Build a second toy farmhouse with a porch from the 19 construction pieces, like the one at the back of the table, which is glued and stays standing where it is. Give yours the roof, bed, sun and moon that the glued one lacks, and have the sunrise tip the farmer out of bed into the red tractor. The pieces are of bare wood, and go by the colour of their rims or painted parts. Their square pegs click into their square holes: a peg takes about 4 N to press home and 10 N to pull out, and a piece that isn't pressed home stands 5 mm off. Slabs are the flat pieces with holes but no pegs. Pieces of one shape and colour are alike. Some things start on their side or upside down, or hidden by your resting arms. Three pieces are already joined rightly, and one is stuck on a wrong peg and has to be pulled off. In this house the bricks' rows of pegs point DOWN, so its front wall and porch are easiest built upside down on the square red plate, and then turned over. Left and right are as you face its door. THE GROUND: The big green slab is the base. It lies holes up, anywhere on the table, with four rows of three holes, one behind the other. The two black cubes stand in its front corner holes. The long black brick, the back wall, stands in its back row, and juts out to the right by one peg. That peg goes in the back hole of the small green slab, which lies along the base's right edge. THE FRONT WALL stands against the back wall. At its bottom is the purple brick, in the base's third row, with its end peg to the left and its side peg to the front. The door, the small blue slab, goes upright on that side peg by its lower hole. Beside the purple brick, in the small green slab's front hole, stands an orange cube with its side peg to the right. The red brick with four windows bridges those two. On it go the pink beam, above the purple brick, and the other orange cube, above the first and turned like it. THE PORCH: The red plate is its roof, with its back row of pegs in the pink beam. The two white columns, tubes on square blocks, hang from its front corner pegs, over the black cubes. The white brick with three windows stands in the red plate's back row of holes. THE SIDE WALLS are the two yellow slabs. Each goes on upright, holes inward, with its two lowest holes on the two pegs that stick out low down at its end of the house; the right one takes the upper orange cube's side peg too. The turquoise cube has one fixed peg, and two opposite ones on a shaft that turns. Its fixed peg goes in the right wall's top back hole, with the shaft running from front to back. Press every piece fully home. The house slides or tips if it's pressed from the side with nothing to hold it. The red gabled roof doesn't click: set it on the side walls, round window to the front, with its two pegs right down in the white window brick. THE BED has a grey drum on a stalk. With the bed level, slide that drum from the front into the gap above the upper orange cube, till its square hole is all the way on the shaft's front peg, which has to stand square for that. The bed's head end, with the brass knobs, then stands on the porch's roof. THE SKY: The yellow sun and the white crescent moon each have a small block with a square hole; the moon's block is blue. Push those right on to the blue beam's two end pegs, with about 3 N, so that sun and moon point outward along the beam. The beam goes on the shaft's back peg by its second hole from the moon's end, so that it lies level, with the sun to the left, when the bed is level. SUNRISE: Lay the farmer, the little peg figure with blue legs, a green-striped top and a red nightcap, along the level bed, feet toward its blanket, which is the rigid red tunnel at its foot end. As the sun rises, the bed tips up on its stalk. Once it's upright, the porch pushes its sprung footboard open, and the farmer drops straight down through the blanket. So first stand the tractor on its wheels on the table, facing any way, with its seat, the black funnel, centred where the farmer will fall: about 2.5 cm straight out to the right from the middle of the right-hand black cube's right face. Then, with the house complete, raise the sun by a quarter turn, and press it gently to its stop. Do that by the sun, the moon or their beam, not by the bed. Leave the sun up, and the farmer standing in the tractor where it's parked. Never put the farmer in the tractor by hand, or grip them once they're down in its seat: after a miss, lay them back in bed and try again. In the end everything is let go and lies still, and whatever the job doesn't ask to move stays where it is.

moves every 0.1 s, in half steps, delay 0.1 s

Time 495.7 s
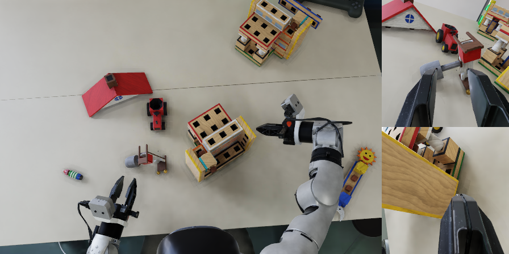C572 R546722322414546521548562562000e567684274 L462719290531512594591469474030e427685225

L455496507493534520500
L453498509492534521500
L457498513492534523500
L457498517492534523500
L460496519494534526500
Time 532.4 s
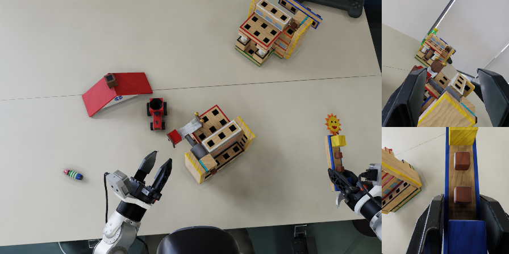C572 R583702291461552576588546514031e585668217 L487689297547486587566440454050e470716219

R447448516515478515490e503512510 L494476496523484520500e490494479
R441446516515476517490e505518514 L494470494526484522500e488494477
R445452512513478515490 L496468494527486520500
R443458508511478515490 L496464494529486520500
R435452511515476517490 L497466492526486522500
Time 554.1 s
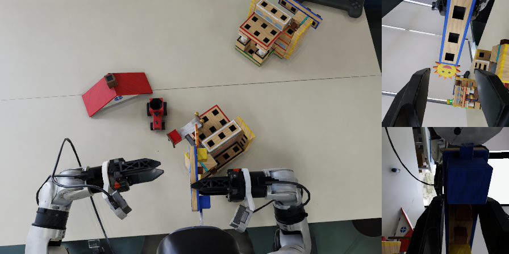C572 R503680278400500496501400500031e560710251 L485679289598493521510598482044e429689241

L466482522481482485500
L470482520483482485500
L470486522481482485500
L475486516481484487500
L481484515483486487500
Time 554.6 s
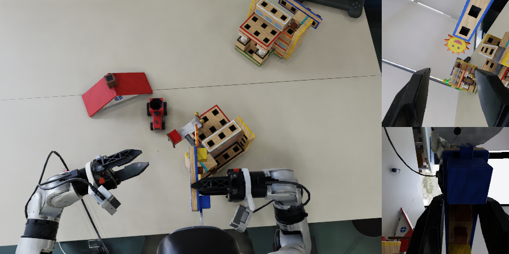C572 R503680278400500496501400500031e560710251 L478678293593488535523593470044e427686236

L483488513485486487500
L483488513485486487500
L485488511487488491500
L485488509485486489500
L485488509481484487500
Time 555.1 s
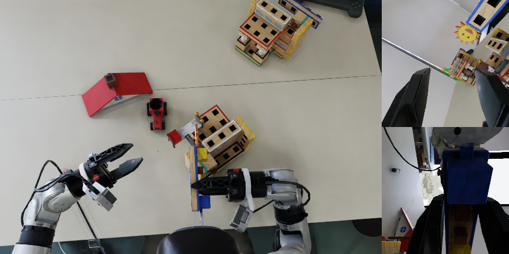C572 R503680278400500496501400500031e560710251 L474677295588487546533587462044e426683233

L487490509481484487500
L491488507491490491500
L496490504496496496500
L498494502
hold
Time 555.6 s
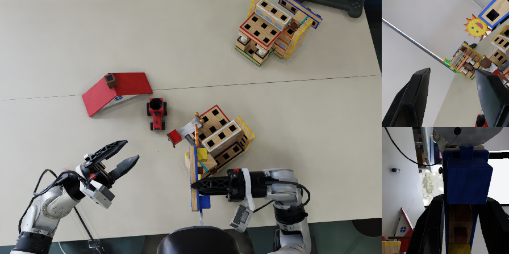C572 R503680278400500496501400500031e560710251 L472676297583486554541581458044e425680230

hold
R500502502498502500490e502500496
R502506506494508500490e511500489
R505512510490516499490e520498475
R509518517488524497490e531494464
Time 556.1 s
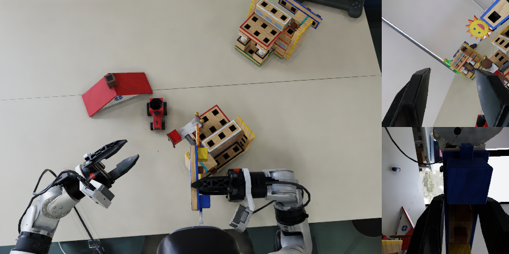C572 R503681278400500500500400503031e562709249 L472675297583486554541581458044e425680230

R510520521486532497490e537490457
R514522525488538497490e542484449
R518524525492540497490e544478445
R520522526500540498490e542472445
R523516520506540496490e540466447
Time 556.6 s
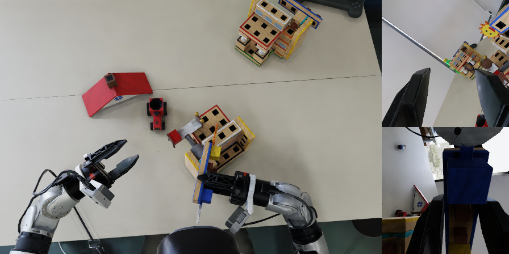C572 R507687283404504527499401512031e571706238 L472675297583486554541581457044e425680230

R523510514512536497490e538464449
R522502506516530497490e534462452
R520496499518524499490e527462460
R514490495518518499490e522466468
R511488493516512501490e516472477
